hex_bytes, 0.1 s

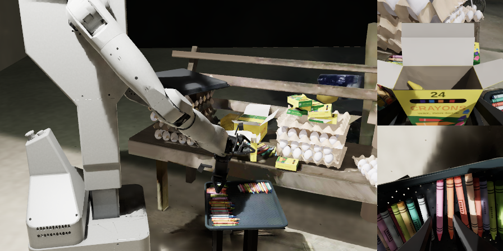R 133 915 1664, -11 99 -5, 24 8 97, 26. L 312 799 1869, 96 26 -11, -12 0 -99, 71. Base. Camera 856, 0 34 94, 100 0 0

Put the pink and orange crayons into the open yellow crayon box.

80080F7FB800800800B5E80080080080080080044D800800800
